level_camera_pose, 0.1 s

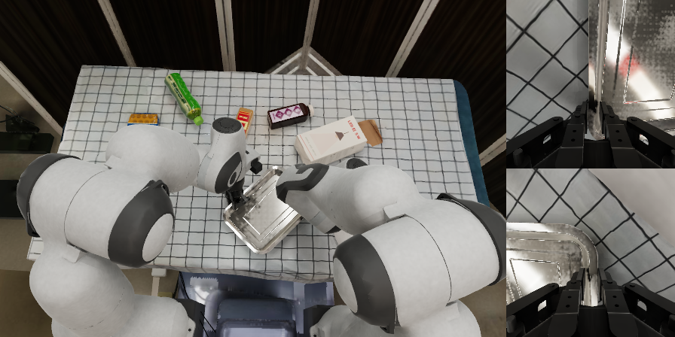R 150 1083 314, -25 97 -1, 68 17 -71, 15. L -68 1083 346, -1 96 -28, 70 -19 -68, 14. Camera 1133, -1 92 39, 100 1 0
R537771329475597499568517429015 L483771337499596472570481432014

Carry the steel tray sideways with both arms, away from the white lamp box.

R533763327472596501565520427000 L479764336500596472571480432000
